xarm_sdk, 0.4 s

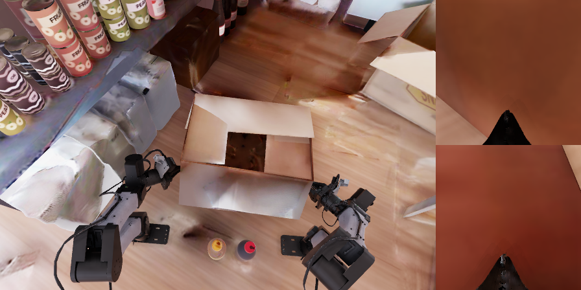R 217 -291 113, 72 62 -30, -22 -20 -95, 0. L 234 188 113, 52 -79 -32, -83 -56 3, 0. Camera -120 29 975, 48 3 -88, 8 -100 1
right.set_servo_cartesian([217.4, -291.4, 113.3, -107.2, -0.8, -49.0])
right.set_gripper_position(0)
left.set_servo_cartesian([234.0, 187.6, 112.5, 174.9, -71.0, -51.3])
left.set_gripper_position(0)

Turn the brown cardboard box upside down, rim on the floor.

right.set_servo_cartesian([209.5, -261.9, 121.7, -103.9, 5.0, -45.8])
left.set_servo_cartesian([221.6, 162.5, 121.0, 172.1, -72.3, -53.2])
